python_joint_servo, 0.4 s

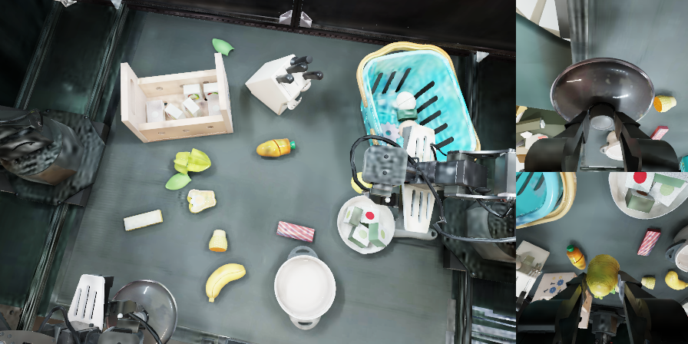R joints -1 -29 45 -6 44 -1, 20 -167 174, 9 48 -87, -99 -3 -12, 30. L joints -53 2 21 25 55 -71, -267 178 134, 3 -41 -91, 100 8 0, 26. Camera -128 -4 720, 24 4 -97, 17 -99 0
right.servo_j([-0.025, -0.499, 0.783, -0.105, 0.763, -0.011])
right.gripper.move(0.030)
left.servo_j([-0.924, 0.035, 0.373, 0.438, 0.965, -1.232])
left.gripper.move(0.026)

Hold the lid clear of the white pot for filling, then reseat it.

right.servo_j([0.297, -0.179, 0.559, -0.041, 0.771, -0.043])
right.gripper.move(0.000)
left.servo_j([-0.934, 0.044, 0.382, 0.440, 0.961, -1.236])
left.gripper.move(0.000)
